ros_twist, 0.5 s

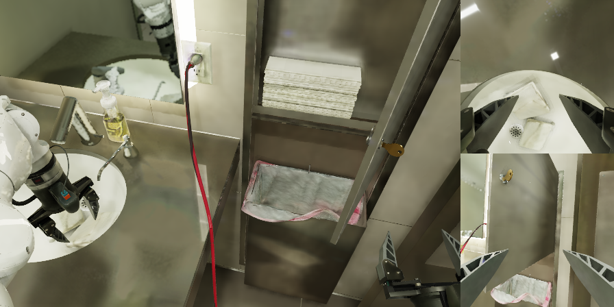R 419 -198 207, 96 18 20, 17 -98 6, 84. L 465 482 10, -9 -19 -98, -87 50 -1, 76. Camera 78 64 712, 69 10 -72, 15 -99 0

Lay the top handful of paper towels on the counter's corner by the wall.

right_twist: {linear: {x: 0.000, y: 0.000, z: 0.000}, angular: {x: 0.00, y: 0.00, z: 0.00}}
right_gripper: {position: 0.084}
left_twist: {linear: {x: -0.024, y: -0.040, z: 0.160}, angular: {x: 0.18, y: -0.18, z: 0.02}}
left_gripper: {position: 0.054}
